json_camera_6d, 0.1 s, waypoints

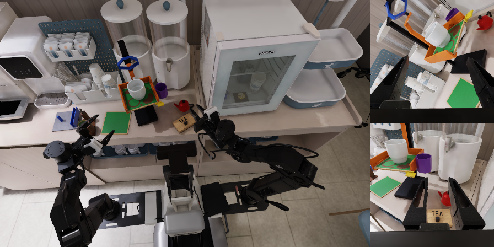R 41 -58 786, -56 -71 43, 83 -48 28, 28. L -311 5 753, 55 -72 42, 50 69 53, 80. Camera 917, -2 -52 -86
{"right": {"position": [0.041, -0.058, 0.786], "rotation": [-0.004, -0.511, -0.859, 0.831, -0.480, 0.282], "gripper": 0.028}, "left": {"position": [-0.311, 0.005, 0.753], "rotation": [0.672, 0.085, -0.736, 0.497, 0.685, 0.533], "gripper": 0.080}}

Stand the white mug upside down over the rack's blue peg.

{"right": {"position": [0.020, -0.055, 0.792], "rotation": [-0.013, -0.516, -0.856, 0.816, -0.500, 0.289], "gripper": 0.026}, "left": {"position": [-0.315, 0.000, 0.756], "rotation": [0.676, 0.100, -0.730, 0.483, 0.688, 0.541], "gripper": 0.080}}
